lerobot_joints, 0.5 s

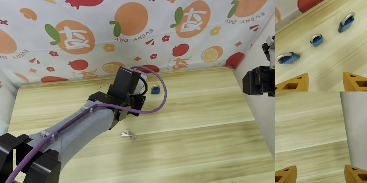R joints -21 75 84 -75 -5 -12, 265 -319 248, 41 -6 -91, -15 -99 0, 54. L joints -32 94 58 -15 -4 2, 363 14 94, 57 -27 -77, -52 -85 -8, 37. Camera 1 39 695, 54 -6 -84, -11 -99 0
{"right_j1.pos": -21.2, "right_j2.pos": 75.1, "right_j3.pos": 84.1, "right_j4.pos": -75.3, "right_j5.pos": -5.0, "right_j6.pos": -11.6, "right_grip.pos": 58, "left_j1.pos": -32.3, "left_j2.pos": 94.2, "left_j3.pos": 57.9, "left_j4.pos": -14.7, "left_j5.pos": -4.2, "left_j6.pos": 1.8, "left_grip.pos": 40}

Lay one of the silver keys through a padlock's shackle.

{"right_j1.pos": -21.2, "right_j2.pos": 75.1, "right_j3.pos": 84.1, "right_j4.pos": -75.3, "right_j5.pos": -5.0, "right_j6.pos": -11.6, "right_grip.pos": 59, "left_j1.pos": -31.1, "left_j2.pos": 99.7, "left_j3.pos": 71.0, "left_j4.pos": -48.1, "left_j5.pos": 4.7, "left_j6.pos": 56.6, "left_grip.pos": 27}
